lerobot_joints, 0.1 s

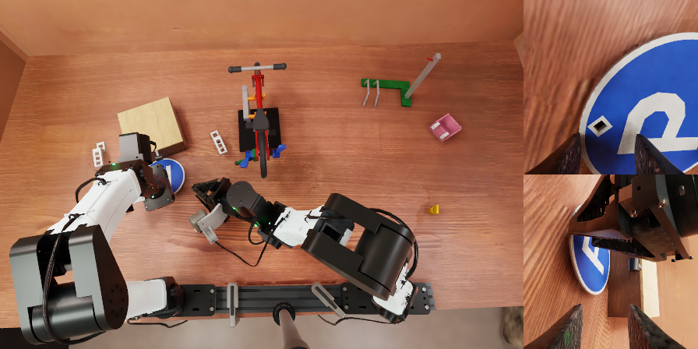R joints 58 119 48 51 -8 -75, 255 194 76, 39 86 -33, 40 17 90, 30. L joints 9 91 44 -34 -1 -100, 270 297 30, 16 5 -99, 93 32 16, 36. Camera 60 23 786, 32 2 -95, -1 -100 -2
{"right_j1.pos": 58.3, "right_j2.pos": 118.9, "right_j3.pos": 48.1, "right_j4.pos": 50.9, "right_j5.pos": -7.9, "right_j6.pos": -75.4, "right_grip.pos": 33, "left_j1.pos": 9.1, "left_j2.pos": 91.3, "left_j3.pos": 44.3, "left_j4.pos": -34.3, "left_j5.pos": -0.9, "left_j6.pos": -99.7, "left_grip.pos": 39}

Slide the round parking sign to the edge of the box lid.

{"right_j1.pos": 58.3, "right_j2.pos": 118.9, "right_j3.pos": 48.1, "right_j4.pos": 50.9, "right_j5.pos": -7.9, "right_j6.pos": -75.4, "right_grip.pos": 32, "left_j1.pos": 9.2, "left_j2.pos": 90.3, "left_j3.pos": 46.2, "left_j4.pos": -37.6, "left_j5.pos": -1.0, "left_j6.pos": -99.6, "left_grip.pos": 39}
